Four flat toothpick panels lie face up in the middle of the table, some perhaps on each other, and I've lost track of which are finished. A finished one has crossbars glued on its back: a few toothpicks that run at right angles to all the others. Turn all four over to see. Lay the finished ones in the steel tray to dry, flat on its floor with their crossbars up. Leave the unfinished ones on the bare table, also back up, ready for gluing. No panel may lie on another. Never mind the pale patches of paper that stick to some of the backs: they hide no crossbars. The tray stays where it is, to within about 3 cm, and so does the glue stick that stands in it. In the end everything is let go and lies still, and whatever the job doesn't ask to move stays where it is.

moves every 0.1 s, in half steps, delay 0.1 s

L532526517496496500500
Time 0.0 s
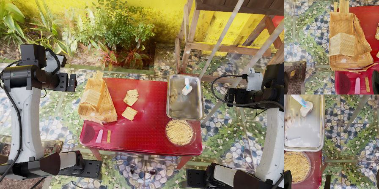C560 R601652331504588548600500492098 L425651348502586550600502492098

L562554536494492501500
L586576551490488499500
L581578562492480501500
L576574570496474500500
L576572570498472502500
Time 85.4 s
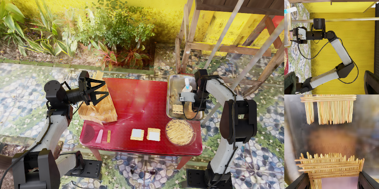C560 R578720354501600498512502599054 L467655346596499529499400501080

R499526510
R499522512506500499500
R499518512508500501500
R499516512508500501500
R497512514506500501500
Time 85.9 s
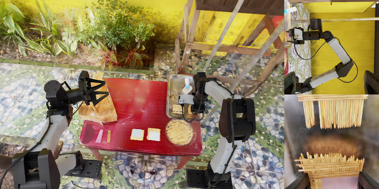C560 R578725353501600497512503599054 L467655346596499529499400501080

R498508516506500499500
R499504514506500499515
R499500514506500501515
R499498514506500501510
R497498512506500501500
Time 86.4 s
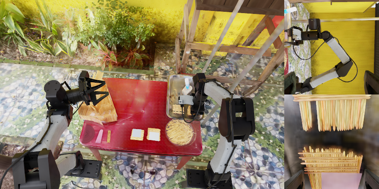C560 R578726354501600498512502599069 L467655346596499529499400501080

R499498510
R499498508
R498476504
R498454502
R495432494504500502500
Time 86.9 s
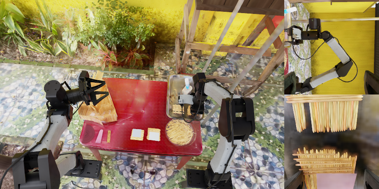C560 R578726355501600499512501599069 L467655346596499529499400501080

R493412491506500501500
R485396473513500505500
R480384462517502506500
R470388441521502510500
R457402416521502512500
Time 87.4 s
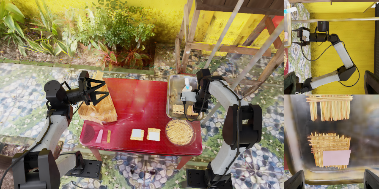C560 R578710352500600509512491599069 L467655346596499529499400501080

R447424399522500516500
R445436395526502517500
R445446397530504519500
R444452403532506519500
R447458419530506519500
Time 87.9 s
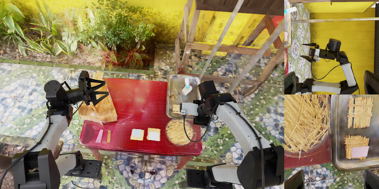C560 R568698329492597523510477597069 L467655346596499529499400501080

R453464433528508517500
R467474455522510514500
R477480470517510510500
R489486489511510507500
R496490500509510505500
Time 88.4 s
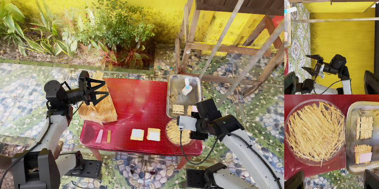C560 R562694318486593534511467594069 L467655346596499529499400501080

R498492504506508503500
R498492504506506503500
R496492504506504503500
R496492504506504503500
R496492504506502503500
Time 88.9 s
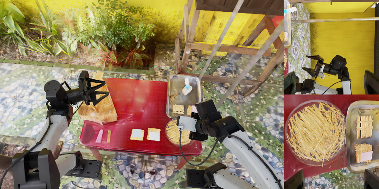C560 R562694318486593535514467593069 L467655346596499529499400501080

R498492504504502504500
R498496504
hold
hold
hold
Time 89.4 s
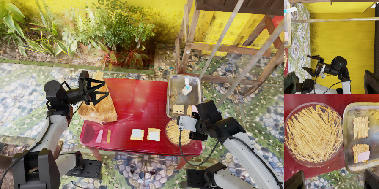C560 R561693318485592537515465592069 L467655346596499529499400501080

hold
hold
hold
hold
hold
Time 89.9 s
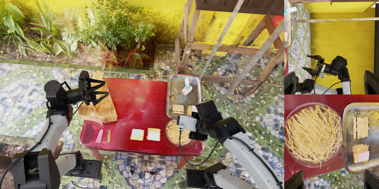C560 R561693318485591538515465592069 L467655346596499529499400501080

hold
hold
hold
hold
hold
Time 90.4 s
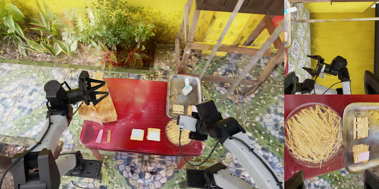C560 R561693318485592537515465592069 L467655346596499529499400501080

hold
hold
hold
hold
hold
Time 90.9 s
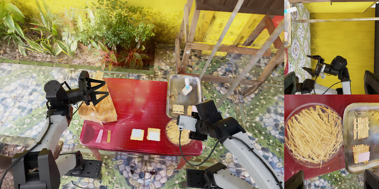C560 R561693318485592537515465592069 L467655346596499529499400501080

done
